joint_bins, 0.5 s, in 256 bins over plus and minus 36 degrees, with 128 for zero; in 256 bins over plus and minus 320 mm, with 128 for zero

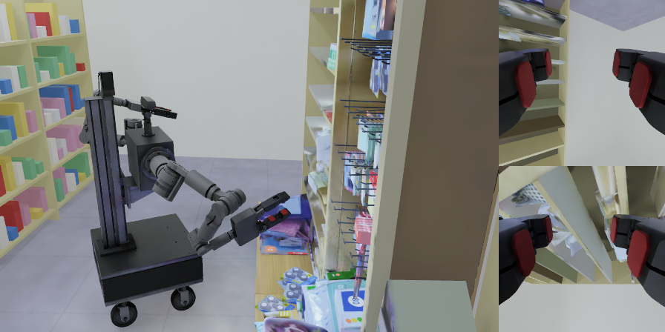R joints -35 36 -53 -104 -75 113 -108, 595 -542 499, 95 5 30, 26 34 -90, 106. L joints 3 -51 -78 -108 42 -84 -5, 334 513 743, 95 2 -31, -2 100 1, 106. Torso joints 206. Base. Camera -357 -2210 1394, 39 85 -34, 91 -41 0

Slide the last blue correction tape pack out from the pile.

86 144 139 138 160 127 124 255 128 128 128 128 128 128 128 255 128 128 128 128
